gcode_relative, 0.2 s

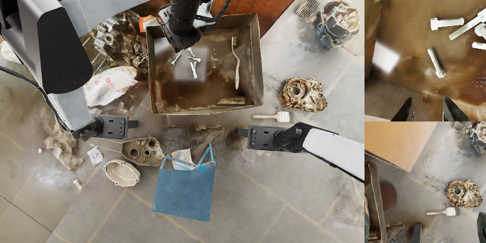R 272 -356 690, 44 -1 -90, -1 -100 0, 98. L 262 55 457, -10 20 -98, -81 -58 -4, 28. Camera 39 5 933, -1 3 -100, 7 -100 -3

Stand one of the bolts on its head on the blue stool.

T2 G91 G1 X-0.1 Y-0.5 Z-0.8 A0.1 B0.1 C-0.1 S27.9
